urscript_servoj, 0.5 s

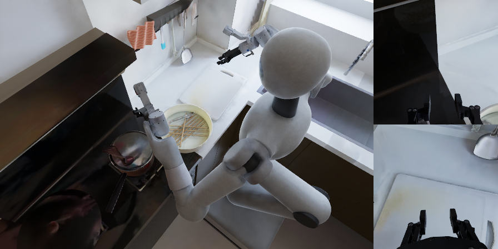R joints -7 61 21 -119 73 68 3, 442 -308 234, 65 32 -69, 38 -92 -8, 36. L joints -24 35 11 -114 -58 67 17, 541 208 243, 79 -27 -55, -32 -95 0, 37. Camera -33 571 1105, 34 -42 -84, -77 -63 0
servoj([-0.1241, 1.0638, 0.3670, -2.0855, 1.2661, 1.1823, 0.0574]) # right
rq_move(123) # right
servoj([-0.4234, 0.6193, 0.1975, -1.9946, -1.0192, 1.1779, 0.2888]) # left
rq_move(122) # left

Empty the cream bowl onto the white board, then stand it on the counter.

servoj([0.0817, 1.0968, 0.0514, -2.1677, 1.7299, 1.1503, -0.4875]) # right
rq_move(128) # right
servoj([-0.6235, 0.8321, 0.4404, -1.9133, -1.3600, 1.1919, 0.3766]) # left
rq_move(128) # left
